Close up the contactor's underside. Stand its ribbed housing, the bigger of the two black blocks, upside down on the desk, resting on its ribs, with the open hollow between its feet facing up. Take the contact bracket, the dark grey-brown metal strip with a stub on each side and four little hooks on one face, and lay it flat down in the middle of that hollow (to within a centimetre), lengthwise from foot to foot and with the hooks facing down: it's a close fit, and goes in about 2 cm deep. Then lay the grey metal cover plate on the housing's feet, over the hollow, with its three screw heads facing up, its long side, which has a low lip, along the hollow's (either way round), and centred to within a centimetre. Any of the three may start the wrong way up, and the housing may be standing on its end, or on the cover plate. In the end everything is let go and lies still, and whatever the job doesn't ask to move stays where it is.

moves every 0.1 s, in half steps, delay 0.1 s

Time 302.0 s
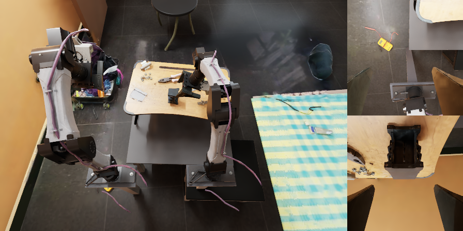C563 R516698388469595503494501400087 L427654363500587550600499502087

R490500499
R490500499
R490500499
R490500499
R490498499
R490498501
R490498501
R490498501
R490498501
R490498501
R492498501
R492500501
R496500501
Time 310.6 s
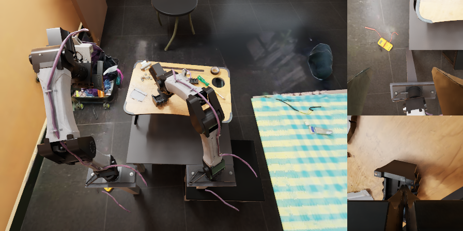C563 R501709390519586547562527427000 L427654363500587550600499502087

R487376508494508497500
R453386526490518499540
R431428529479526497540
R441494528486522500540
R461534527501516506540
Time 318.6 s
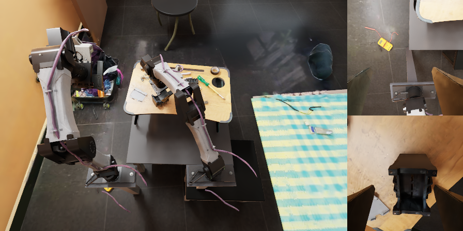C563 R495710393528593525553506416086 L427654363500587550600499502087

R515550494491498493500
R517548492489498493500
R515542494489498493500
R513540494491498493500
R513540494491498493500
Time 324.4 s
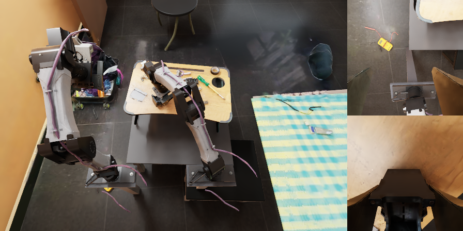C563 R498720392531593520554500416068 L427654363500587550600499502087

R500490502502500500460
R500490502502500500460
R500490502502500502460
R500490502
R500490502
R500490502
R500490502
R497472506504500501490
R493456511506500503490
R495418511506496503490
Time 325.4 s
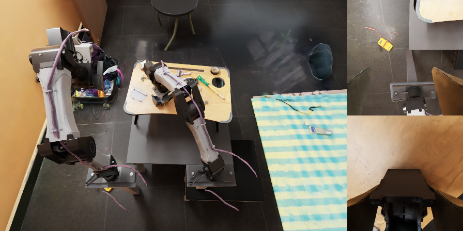C563 R498719392531593520555500416068 L427654363500587550600499502087

R495384511506492503490
R492396519509468505490
R493424523509446505490
R498450516506428501490
R502454512504418501490
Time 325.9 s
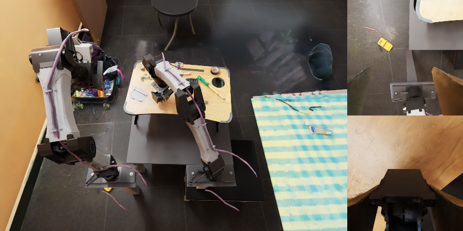C563 R498709394528593524567499426068 L427654363500587550600499502087

R504458503502414500490
R504462501502412500490
R502472500502416498490
R502480498500422498490
R498498496500444500490
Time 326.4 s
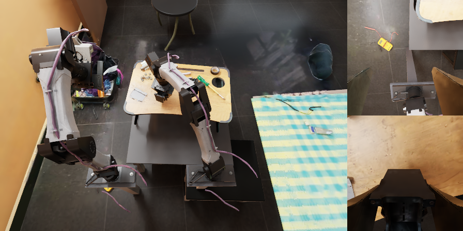C563 R498709399513593535595499467068 L427654363500587550600499502087

R496512497500464502490
R496500497502480504490
R494482499503488506490
R492470503505494505490
R491466505507496507490
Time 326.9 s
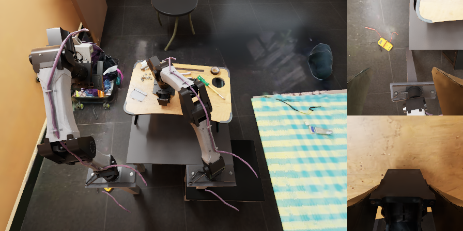C563 R498715399508593535599496486068 L427654363500587550600499502087

R491466505507498507490
R491466505507498507490
R491464505507500507490
R490464503507500507490
R491464505507500507490
R491464505507500507490
R491464505507500507490
R491464505507500507490
R491464505507500507490
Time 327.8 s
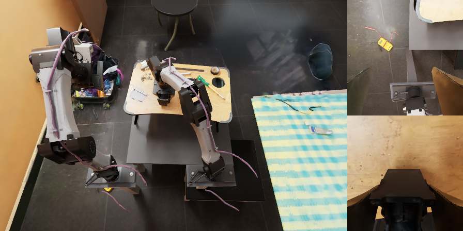C563 R498715399508593535599496487068 L427654363500587550600499502087

R493468505507500507490
R492476503505500505490
R496490501
hold
hold
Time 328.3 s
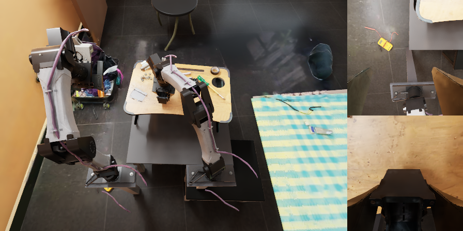C563 R498710399505592538599499487068 L427654363500587550600499502087

hold
R498514498
R498526498
R499532496498498500490
R501532496
R501528496
R501522496
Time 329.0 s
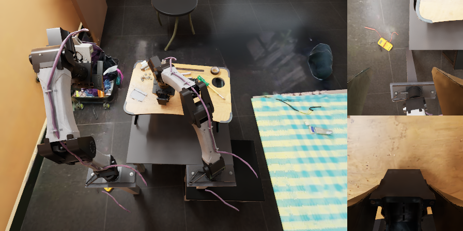C563 R497714399504592539599501488068 L427654363500587550600499502087

R502522498
R502524498
R501528496
R503530496498496496490
R503526496
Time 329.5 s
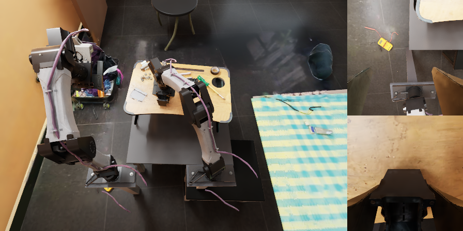C563 R497717399504592539599501488068 L427654363500587550600499502087

R503522496
R501518496
R502516498496498497520
R502516498496498499520
R502516498498498498517
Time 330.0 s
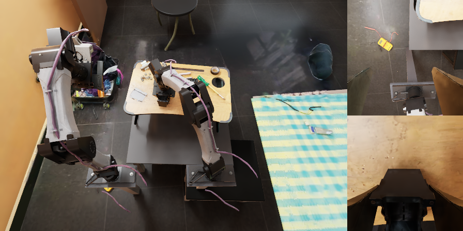C563 R497718399504592539599501489077 L427654363500587550600499502087

R502516498
R501516496
R503516496
R503516496
R503516496
R503516494
R503516496
R503514496
R503514496
R503514496
R503514496
R501514496
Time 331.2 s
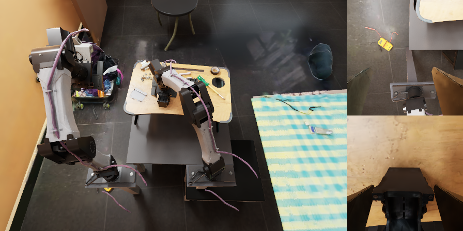C563 R497718399503592539599501489086 L427654363500587550600499502087

R502512498
R502512498
R502512498
R502512498
R502512498
R502512498
R502512498
R502512498
R502512498
R502512498
R502512498
R502512498
R502510498
R502510498
R502512498
R502510498
R502510498
R498496502500502500500
R495480509502502502500
R493448507
R489414507506502503500
R486384504511500505500
R487366494511500505500
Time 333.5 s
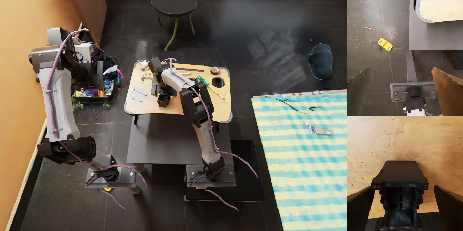C563 R498714398505593536599498489086 L427654363500587550600499502087

R507358489512514502500
R523362491516530500500
R546402494522550495500
R563440502527566492500
R577470500527574488500
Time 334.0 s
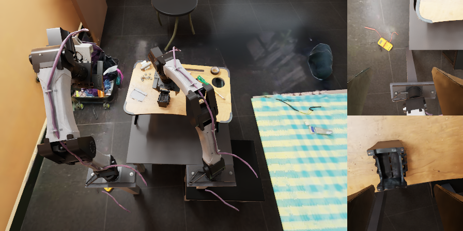C563 R504695393513592536597495477086 L427654363500587550600499502087

R593490498522580485500
R599496499524584485500
R599496499526584485500
R597492500528584484500
R597490502530582484500
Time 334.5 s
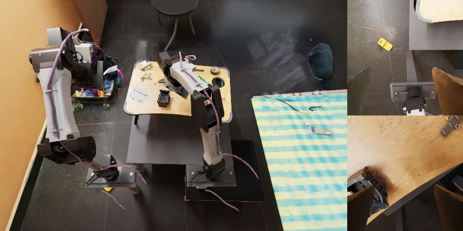C563 R521697389539587532576490435086 L427654363500587550600499502087

R597494502530582482500
R597500502530582482500
R591510504530576482500
R585526503526568483500
R563542502518546486500
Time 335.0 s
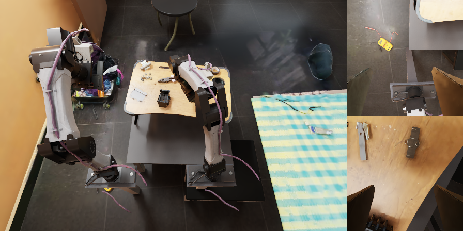C563 R538699385559579518535495407086 L427654363500587550600499502087

R543552503511528489500
R523540503505514491500
R514524500501508492500
R512510500503506492500
R510508503503504492500
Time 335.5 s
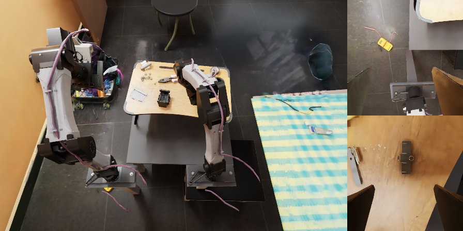C563 R544705384563577512522498402086 L427654363500587550600499502087

R510508501501504494500
R508508503501504494500
R510508501501504494500
R508508501501504494500
R508508501501504494500
R508506501501504494500
R510506501501502494500
R508506501501502494500
R508506501501502494500
R508504501501502494500
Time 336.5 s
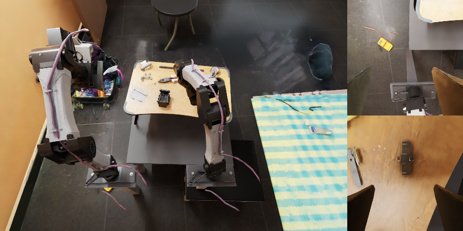C563 R544705384563576513521499402086 L427654363500587550600499502087

R510504501501502494500
R510504501501502494500
R510504501501502494500
R508504501501502494500
R510502501501502494500
R510502501501502494500
R508502501501502494500
R510502501501502494500
R508502501501502494500
R508502501501502494500
R508502501501502494500
R521522503501504494460
R529536504501504494460
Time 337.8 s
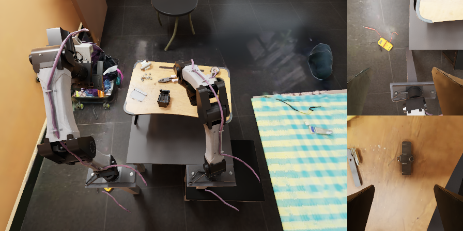C563 R544706385563576513521499402078 L427654363500587550600499502087

R530538500497504492473
R528536496495502493491
R520536497497498494493
R520534495495498495500
R517524494493498495500
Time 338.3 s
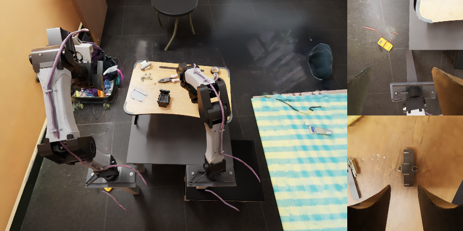C563 R547712385564576513518501402039 L427654363500587550600499502087

R514520496495498495500
R510524497495498495500
R509524495495498495500
R510522497495500495500
R510522497495500495500
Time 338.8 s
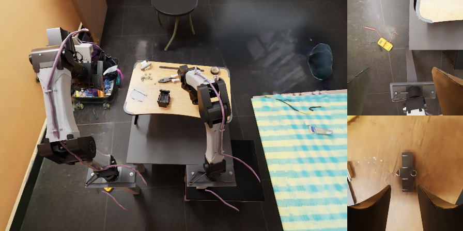C563 R548715385564576513519501402039 L427654363500587550600499502087

R508522497495500495500
R508522497495500495500
R508516497497500494500
R508514497497500494500
R508510497497500494500
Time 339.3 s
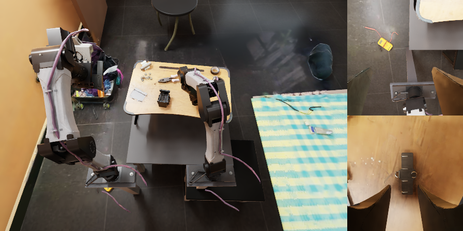C563 R548717385564576512519500402039 L427654363500587550600499502087

R508510497
R508508497
R508510497
R508510497
R508510497
R508510497
R508508497
R506508497
R504504498
hold
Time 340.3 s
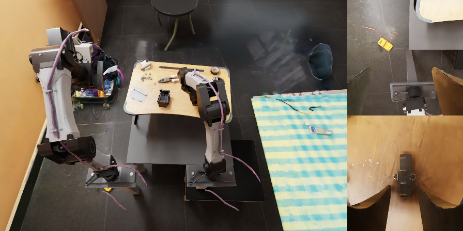C563 R549718385565575512519499402039 L427654363500587550600499502087

hold
hold
R502502500500500498462
R502502500500500498462
R500502500500500500484
R500502500498500500485
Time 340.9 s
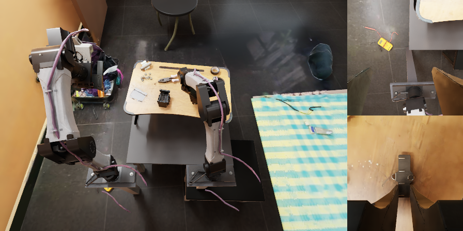C563 R549718385566574512519499402016 L427654363500587550600499502087

R500502500498500500485
R500502500500500500485
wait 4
R497486506502500502490
R496468513504500503490
R495426509504498503490
R493386507507498505490
R463378511522486527490 L517510504498496486500
R435380514539474549490 L531520508498490470500
R417398501542466563490 L556536515497484448500
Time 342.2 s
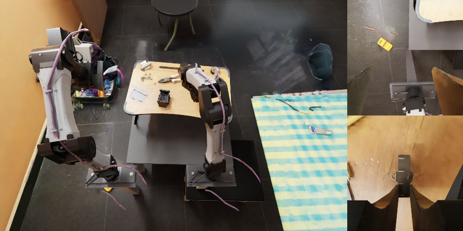C563 R548708385562577515521502402016 L428654363501587549600497503087

R410424477533458564490 L577544518495478430500
R406446472527454565490 L591544517495476418500
R403452470525452565490 L599536515497474414500
R404448472529452565490 L603530513497474412500
R402442472531452567490 L606522509496474410500
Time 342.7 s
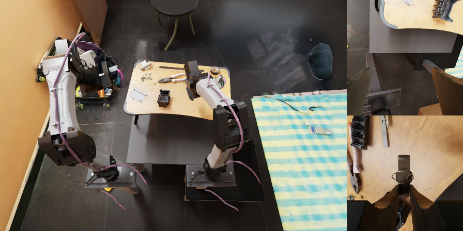C563 R534699385522585548534540415016 L441665369528582549590459517087

R399440471531452567490 L604520507494474408500
R397438469531450569490 L603518503492474406500
R397436467533450568490 L603518501488476405500
R398434463533448568490 L604518497483476403500
R400434460531448567490 L611520498479480402500
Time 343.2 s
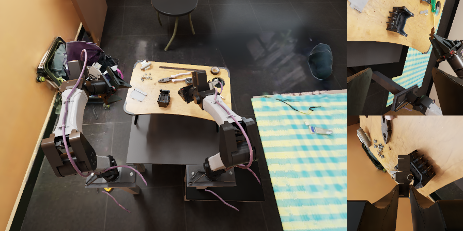C563 R517694386476568569530573438015 L457673377554557562555420526087

R400432458529448569490 L612524494473482401500
R408436455526452563490 L611526502466486412500
R417446454520454558490 L606534510458490425500
R432470456508462545490 L582538524457494449500
R444480459501466536490 L556540529460492471500
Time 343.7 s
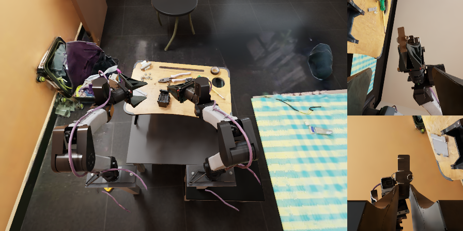C563 R501684386439531573510594468015 L478675383570523567508404525087

R457484463495474523490 L527520523474492485500
R470486470494480515490 L512504515489494491500
R477484475497484508490 L506492511498496496500
R479486479499486506490 L505492507
R481486480501488506490 L505494505
